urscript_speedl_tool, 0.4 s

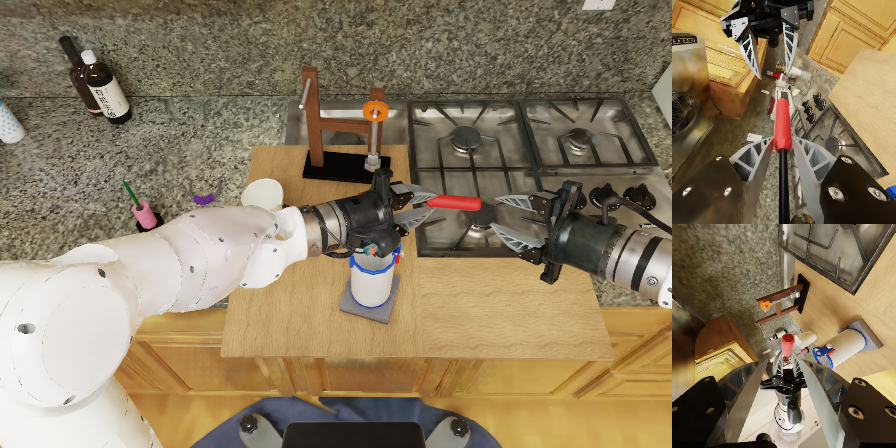R 221 565 401, -68 34 65, -4 87 -49, 43. L 128 598 451, 91 20 37, -6 93 -35, 21. Camera 877, -2 82 57, 100 3 0

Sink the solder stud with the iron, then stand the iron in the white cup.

speedl(in_tool([0.000, 0.000, 0.000, 0.00, 0.00, 0.00]), a=5) # right
rq_move(125) # right
speedl(in_tool([0.000, -0.001, 0.001, 0.00, 0.00, 0.00]), a=5) # left
rq_move(255) # left
